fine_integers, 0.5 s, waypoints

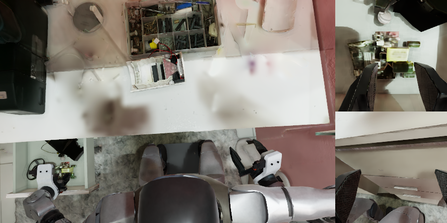R 109 -195 -12, 82 34 -46, 19 -92 -33, 81. L 42 431 -144, 36 -1 -93, 2 -100 2, 39. Camera 151 -6 703, 11 5 -99, -6 -100 -5
10937,-19459,-1181,-23896,-48,-13502,8124,4184,43085,-14423,30760,320,5741,3858

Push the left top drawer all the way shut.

10939,-19480,-1171,-23896,-48,-13502,8211,3465,43653,-2402,30680,210,6161,3332
